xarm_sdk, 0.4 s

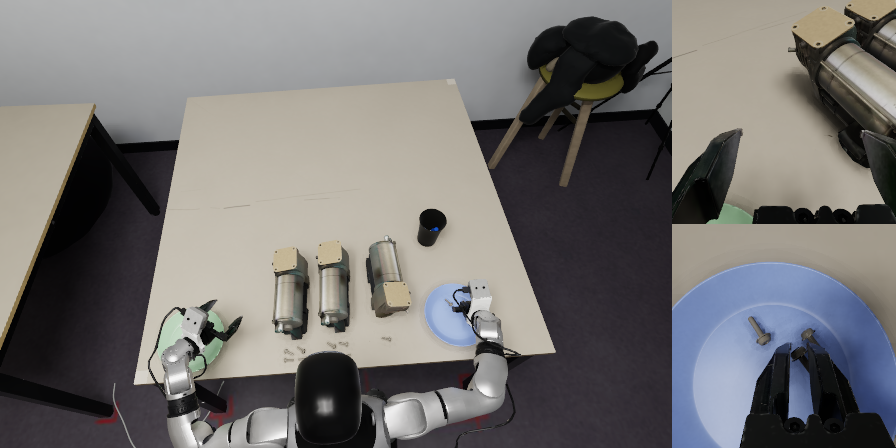R 301 -386 46, 63 -1 -78, 0 -100 1, 10. L 290 265 168, 76 -54 -35, -57 -82 2, 81. Camera -86 -8 1174, 52 -2 -85, -7 -100 -2
right.set_servo_cartesian([300.9, -386.5, 46.0, 179.6, -38.9, 0.1])
right.set_gripper_position(106)
left.set_servo_cartesian([290.4, 265.1, 168.2, 177.2, -69.7, -32.4])
left.set_gripper_position(841)

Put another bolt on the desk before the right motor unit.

right.set_servo_cartesian([302.3, -383.2, 57.9, 181.3, -39.2, -1.2])
right.set_gripper_position(0)
left.set_servo_cartesian([290.6, 265.0, 168.0, 176.8, -69.8, -32.1])
left.set_gripper_position(850)
